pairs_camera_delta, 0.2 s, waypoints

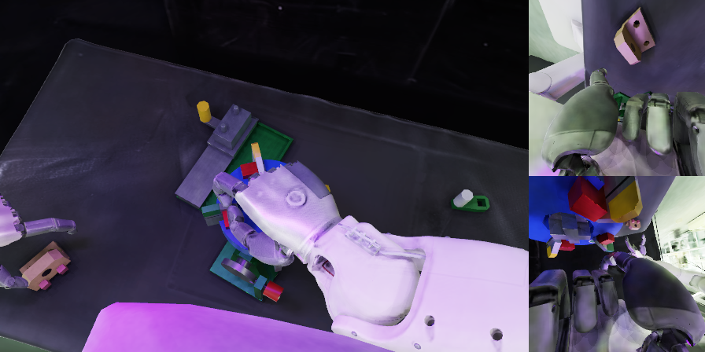R -52 42 579, -58 7 81, 14 99 1, 0, tips -35 -93 188, -35 -95 192, -21 -75 99, -2 -79 92, 15 -87 82. L -348 117 691, 20 43 88, 61 -76 24, 90, tips -62 48 199, -63 154 198, -20 75 102, 0 77 96, 19 83 84. Camera 796, 0 -40 -92

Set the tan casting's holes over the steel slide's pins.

R: position x=+0 y=+0 z=+0 rotation rx=+0.1 ry=+0.0 rz=+0.1 thumb thumb_x=+0 thumb_y=+0 thumb_z=+0 index index_x=+0 index_y=+0 index_z=+0 little little_x=+0 little_y=+0 little_z=+0 | L: position x=-18 y=+6 z=+10 rotation rx=+1.4 ry=-3.5 rz=+4.3 grip=+2 thumb thumb_x=+0 thumb_y=+0 thumb_z=+0 index index_x=+0 index_y=-1 index_z=+0 middle middle_x=+0 middle_y=+0 middle_z=+0 ring ring_x=+0 ring_y=+0 ring_z=+0
